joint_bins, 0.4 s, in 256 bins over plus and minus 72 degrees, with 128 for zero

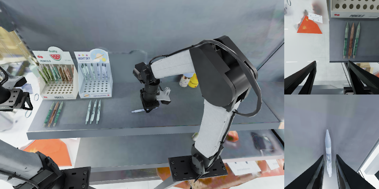R joints 28 106 63 -46 -2 111, 275 -97 11, -1 3 -100, -99 -13 0, 27. L joints 36 91 67 -58 6 37, 256 415 104, 16 0 -99, -2 -100 0, 69. Camera -84 -1 565, 62 -11 -77, -11 -99 5

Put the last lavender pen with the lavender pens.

128 128 128 128 128 128 71 128 128 128 128 128 128 182
